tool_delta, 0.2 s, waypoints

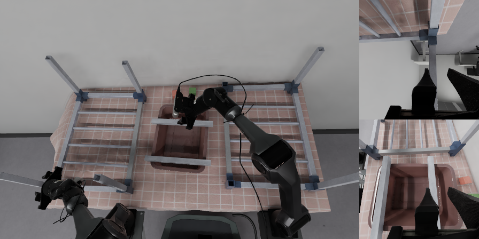R -67 781 377, -58 82 7, 10 -1 100, 45. L -584 770 108, -85 51 16, -19 0 -98, 49. Camera 941, -8 90 42, 100 9 0

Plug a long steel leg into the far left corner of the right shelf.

R502500514500500500499 L500500500500500500501
